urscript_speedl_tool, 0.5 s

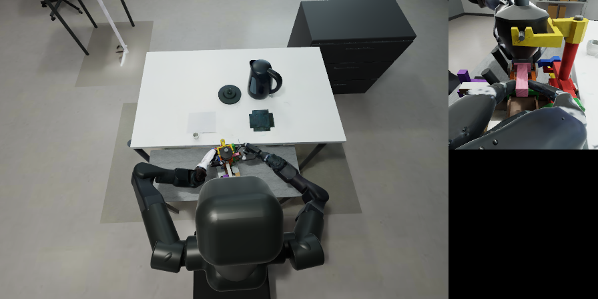R 50 1032 422, -93 27 -25, -26 -1 97, 12, tips 0 103 165, -2 139 179, -10 98 117, -31 99 119, -48 100 120. L -14 1031 402, 83 56 5, -9 5 99, 31, tips -7 110 158, -6 166 167, 8 110 110, 33 113 109, 41 114 111. Camera 1092, -1 92 40, 100 2 0

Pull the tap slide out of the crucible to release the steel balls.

speedl(in_tool([-0.004, -0.002, 0.001, 0.01, -0.01, 0.00]), a=5) # right
rq_move(255) # right
set_thumb([0.000, 0.000, 0.000]) # right
set_index([0.000, 0.000, 0.000]) # right
set_middle([0.000, 0.000, 0.000]) # right
set_ring([0.000, 0.000, 0.000]) # right
set_little([0.000, 0.000, 0.000]) # right
speedl(in_tool([0.000, 0.000, 0.000, 0.00, 0.00, 0.00]), a=5) # left
rq_move(255) # left
set_thumb([0.000, 0.000, 0.000]) # left
set_index([0.000, 0.000, 0.000]) # left
set_middle([0.000, 0.000, 0.000]) # left
set_ring([0.000, 0.000, 0.000]) # left
set_little([0.000, 0.000, 0.000]) # left
